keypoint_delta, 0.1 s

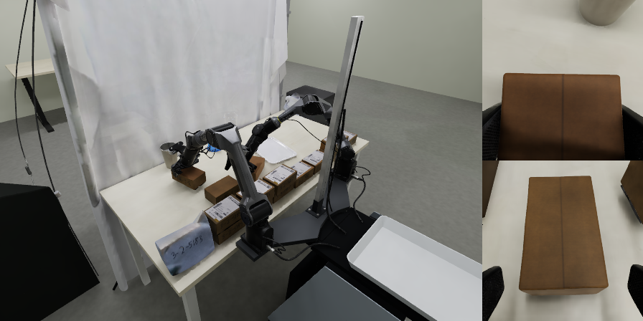R -31 724 968, -54 69 -49, -67 0 74, 99. L -284 744 1018, -41 86 30, 59 0 81, 84. Camera 815, 0 56 83, 100 0 0

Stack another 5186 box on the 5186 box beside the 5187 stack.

R520504538499469478510513494 L524434474511498496539519516
